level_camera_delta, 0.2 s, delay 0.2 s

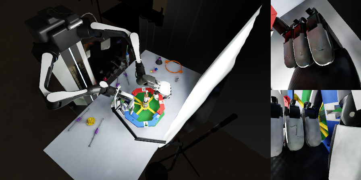R -57 907 394, 4 89 -46, -99 -3 -13, 31, tips 39 95 68, 40 40 73, 23 74 8, 39 72 -5, 53 72 -17. L 185 926 520, 4 87 -49, 100 0 8, 30, tips 30 -100 72, 31 -44 74, 20 -74 9, 32 -73 -5, 47 -73 -20. Camera 1024, 0 84 54, 100 0 0

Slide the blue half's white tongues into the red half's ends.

R494508520497505497469t500500500i500500500 L500500500500500500470t500500500i500500500r500500500
